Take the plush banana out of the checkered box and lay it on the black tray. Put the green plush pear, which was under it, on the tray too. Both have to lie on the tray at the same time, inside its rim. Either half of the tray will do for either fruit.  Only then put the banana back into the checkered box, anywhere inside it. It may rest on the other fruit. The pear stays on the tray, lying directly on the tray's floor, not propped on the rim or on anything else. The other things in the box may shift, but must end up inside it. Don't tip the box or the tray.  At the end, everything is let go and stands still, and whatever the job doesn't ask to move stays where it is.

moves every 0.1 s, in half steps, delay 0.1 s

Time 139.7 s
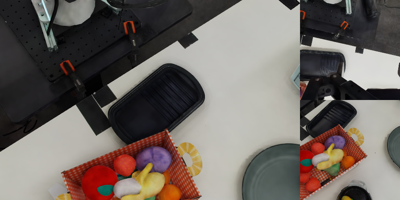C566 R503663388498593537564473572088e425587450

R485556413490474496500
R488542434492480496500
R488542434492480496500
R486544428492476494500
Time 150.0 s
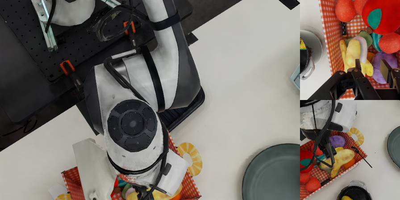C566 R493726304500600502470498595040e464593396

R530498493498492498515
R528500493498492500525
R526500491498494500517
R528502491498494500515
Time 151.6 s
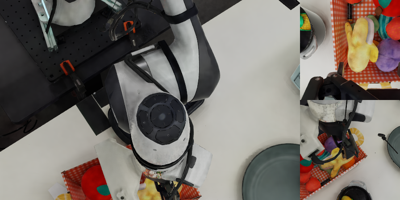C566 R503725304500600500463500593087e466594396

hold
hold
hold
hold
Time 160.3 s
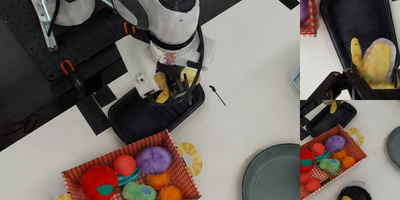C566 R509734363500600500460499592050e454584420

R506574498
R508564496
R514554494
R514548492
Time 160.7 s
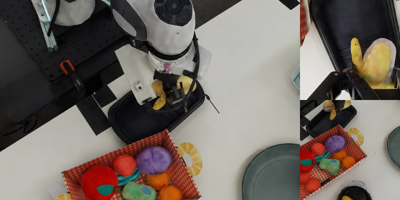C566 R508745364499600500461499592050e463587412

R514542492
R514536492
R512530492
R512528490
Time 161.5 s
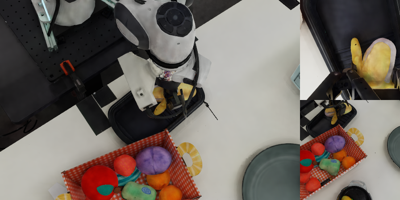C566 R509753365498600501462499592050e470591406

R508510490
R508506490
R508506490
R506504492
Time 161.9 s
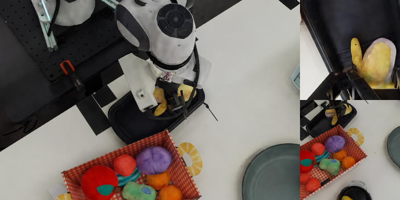C566 R509755365498600501462499593050e471592405

R504506492
R502504494
R500504496
hold
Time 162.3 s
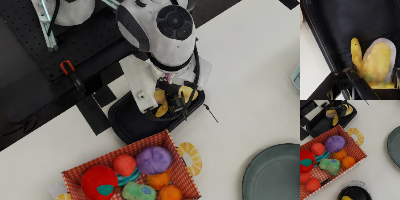C566 R510755364499600500463499593050e472593404

hold
hold
hold
hold
R500496500498500500524
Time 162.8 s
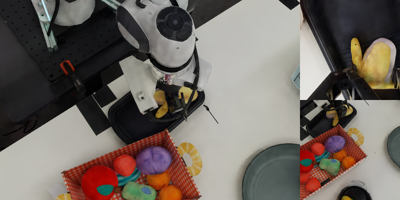C566 R510756364500600500462499593050e472593404

R500496500498500500524
R498494500500500500524
R498494502500500500517
R498456502500502500509
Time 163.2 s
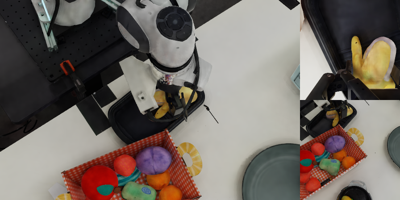C566 R510756363500600500462500593069e472593404

R498416502
R496372504500516500500
R494338506500528500500
R484336491500542500500
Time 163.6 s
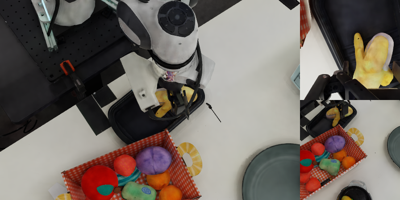C566 R511747362500600500465500594074e466589409

R473350479500550502500
R461394457500546502500
R454434434500542504500
R451464420500538504500
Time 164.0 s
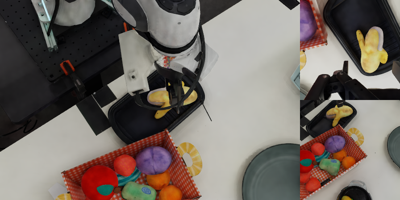C566 R511728358502600500483500599074e452584422

R462484437502528506500
R464498435502526508500
R468506429502524508500
R465512415502526508500
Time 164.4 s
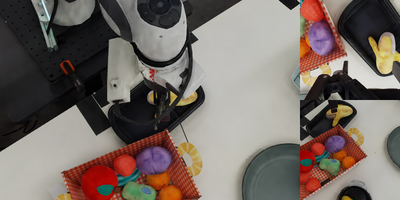C566 R505723347503600499500501600074e450584421

R470512429504520508500
R468514425504522508500
R471516421504524506500
R469516413504528506500
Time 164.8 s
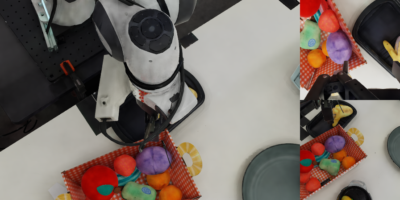C566 R501724336502600498509502600074e453585415

R474514429506524504500
R474516427506524504500
R474516423506526504500
R473516417506528504500
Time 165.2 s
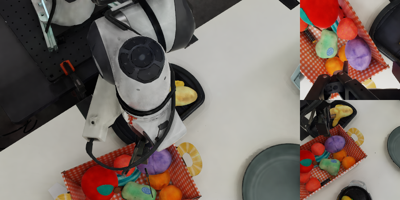C566 R497726324502600498519502598074e456587409

R476514429504524504500
R478514437504522504500
R484512447506520504500
R486510454506520502500
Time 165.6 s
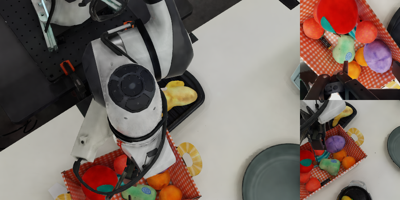C566 R493727314501600498529502596074e459590402

R487508458506518502500
R487506466504516502500
R489506472504514504500
R491506478504512504500
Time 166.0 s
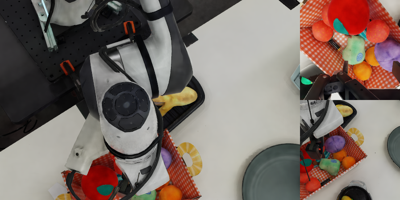C566 R492728307502600498534502594074e461592399

R491504482506512504500
R491504482506512502500
R491504482506512502500
R490504486504510502500
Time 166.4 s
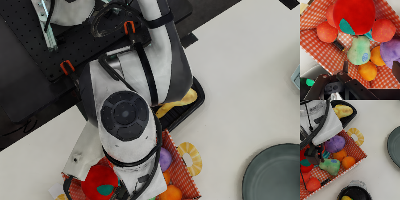C566 R491728304501600498537501593074e462593397

R492502492504508502500
R496502498504506502500
R496500500504506502500
R496500500504506502500
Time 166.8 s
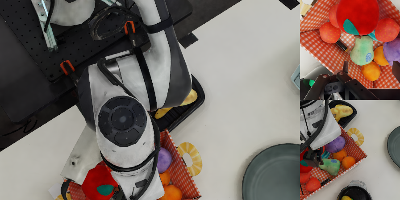C566 R490729303501600498538501592074e462593396

R496500500504506502500
R498500500504506502500
hold
hold
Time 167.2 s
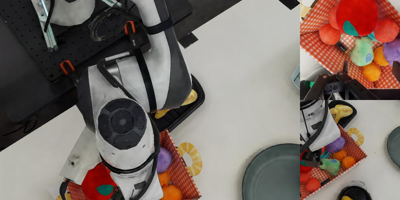C566 R490729303501600499540500591074e463594395

hold
hold
hold
hold
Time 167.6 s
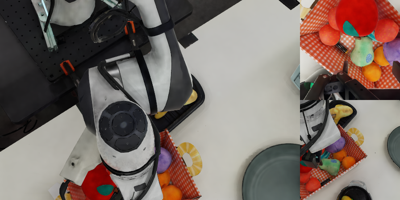C566 R490729303500600500541500591074e463594395

hold
hold
hold
hold
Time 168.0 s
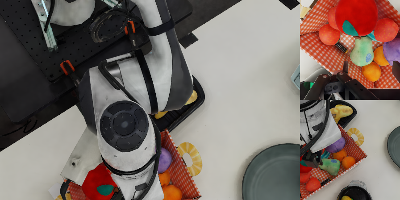C566 R490729303500600500541500591074e463594394

hold
R498530500
R498560500500504502500
R498566498
R500584494500506500500
R504594492498506498500
R506580490498506498500
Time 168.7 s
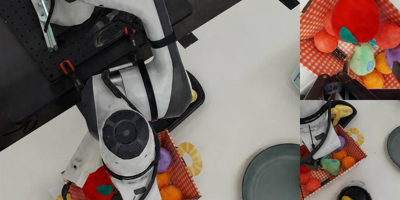C566 R489738304499600502543499590074e466597391

R508580488
R506580486
R506574486
R506572486
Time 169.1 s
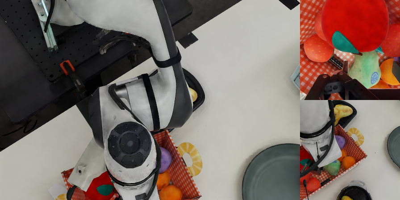C566 R489749304498600502546499589074e470603385

R504558486
R506546490
R506530492498498494500
R506518492498498494500
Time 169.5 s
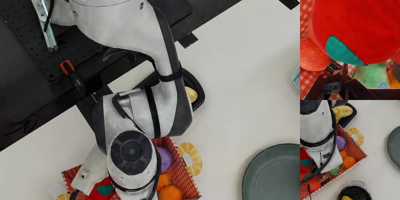C566 R489757303497600502547500588074e472607381

R504512494496496494500
R504510494496496496500
R504508494496496496460
R504508496498496496460
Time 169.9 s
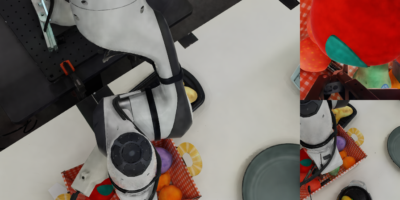C566 R489758303498600502547500588072e473608380

R504508498498496496460
R500506500498498498460
R500502500500498498460
R498500500500500500460
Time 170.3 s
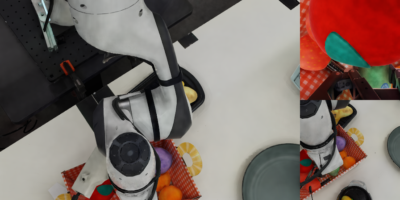C566 R490759302499600501546500589046e472608379

R498498502500500500460
R500498502500500500460
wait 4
R506468502
R514440502
R516396503
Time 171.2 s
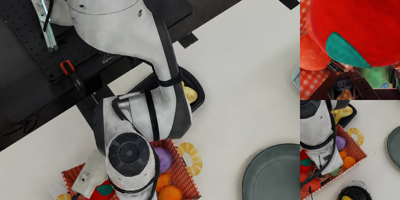C566 R490758302500600500545500589046e472608380

R516358507
R508332510
R499322516
R493368520502504504490
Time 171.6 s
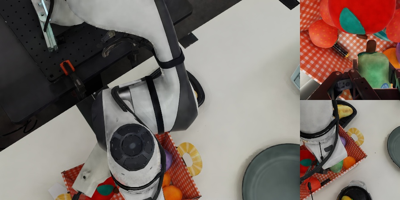C566 R493742300501600500544500590046e468601386

R489420524502504504490
R487468524504504506490
R485494522504504508490
R487500518504504508490
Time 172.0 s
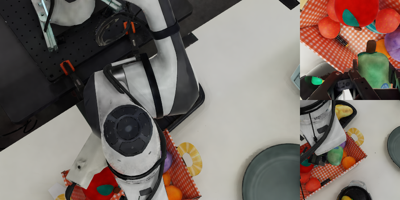C566 R494729301503600499544499590046e464595394

R490498512504504508490
R494494508502504506490
R496492504
R498492502
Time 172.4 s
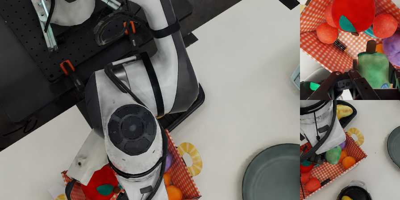C566 R492730302500600501545500589046e464595394

R498492500
R500494500
R500496500
hold
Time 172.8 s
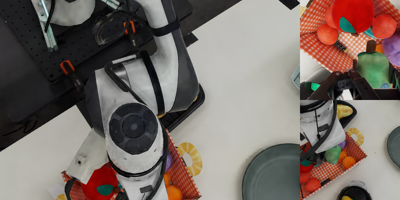C566 R492729303499600501546500589046e464594394

hold
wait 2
R499498530500498498490
R500492560500496498490
R500490568
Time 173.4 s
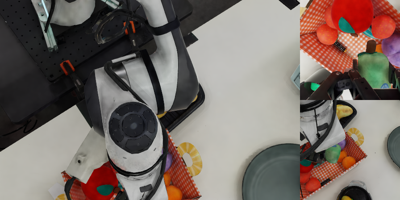C566 R492729304499600501545499589046e464594395

R501486582498494498490
R501486588496494498490
R499488596496494498490
R501490600494494496490
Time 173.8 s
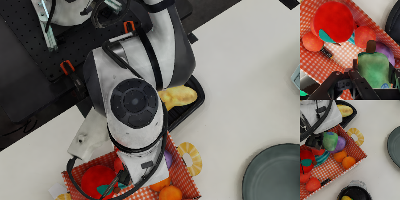C566 R492728315498600503543498590046e460590402

R501492602494494496490
R501492602494494496490
R501496602494494496490
R501500600494494496490
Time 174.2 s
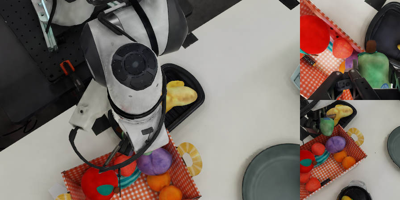C566 R491727330497600503540498592046e455586410

R503504598494494494490
R503524588494492494490
R504544576494492494490
R502556562494492496490
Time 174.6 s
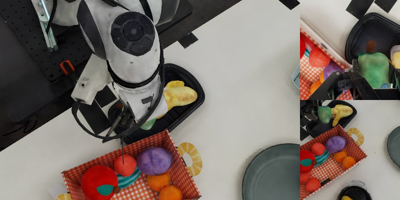C566 R491730345498600503536498593046e450584417

R503572538494492498490
R505586516496494498490
R506592498496494498490
R506580490
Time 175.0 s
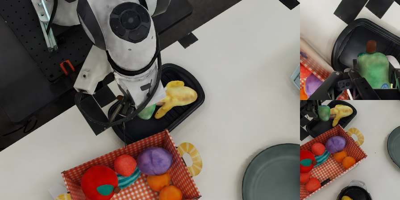C566 R490738353499600501533499594046e452585416

R506574486
R507566484
R509558480
R509552478
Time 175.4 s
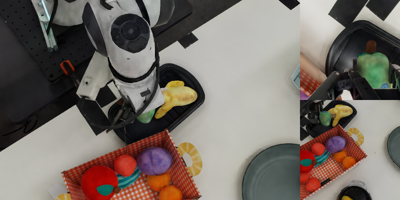C566 R490748354499600501532499595046e460588408

R507544478
R505538476
R503534476
R503532478
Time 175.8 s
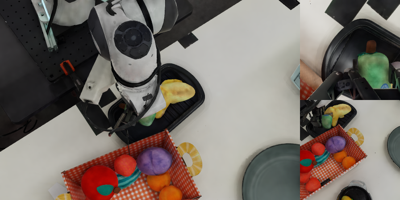C566 R491753354499600501532499595046e465591403

R503532478
R503532480
R503526480
R503520480
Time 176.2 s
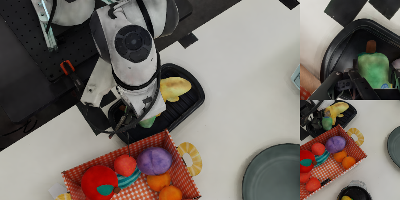C566 R491756354499600501532499595046e467592401

R503514480
R503510480
R503510482
R500508488
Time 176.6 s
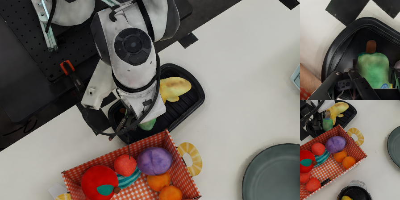C566 R491757352500600501532499595046e468593399

R500504494
hold
hold
hold
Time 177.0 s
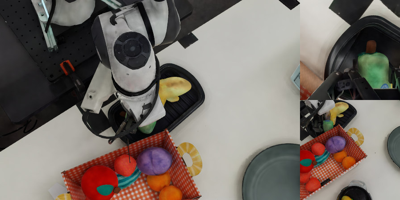C566 R491758351500600500531500595045e468594397

hold
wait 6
R500496502500500500518
R500496502500500500518
R500494502500500500518
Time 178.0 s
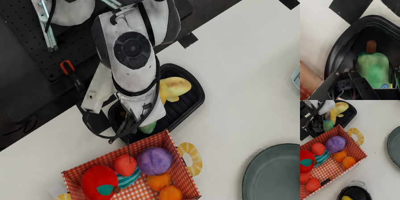C566 R491758351500600500531500595048e468594397

R500494504500500500512
R498456504
R498418506
R498380508502486502500
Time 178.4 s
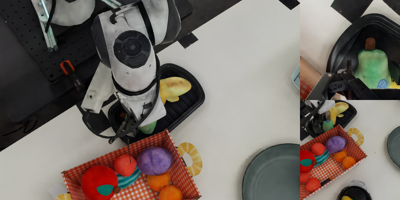C566 R491756350500600500531500595063e467593400

R502354514502472500500
R517368535502460500508
R532392553500454500508
R546436572500454500510
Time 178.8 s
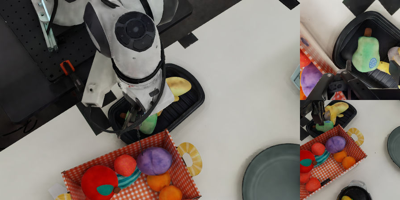C566 R494738350500600500517500599068e455586413

R555472580502456502500
R557496578502462504500
R542504559502470504500
R536508547502474504505
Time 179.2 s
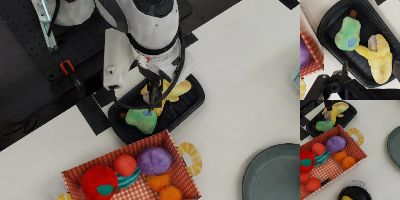C566 R503732361502600500497500600075e449583422

R529508537500478504505
R527508533500480504500
R525508529500482504500
R521508525500484502500
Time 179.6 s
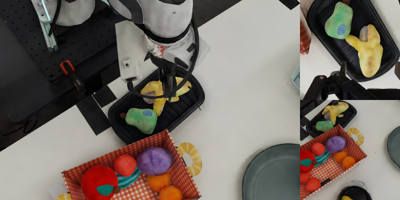C566 R508732366501600500487500599080e450583423

R517508519500488502500
R514508514500490502500
R514508514500490502500
R514510514500490502500
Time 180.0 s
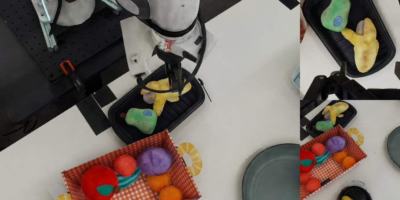C566 R511732370501600500481500598080e450583423

R516510515500490502500
R512510510500492502500
R508510506500494502500
R504510502
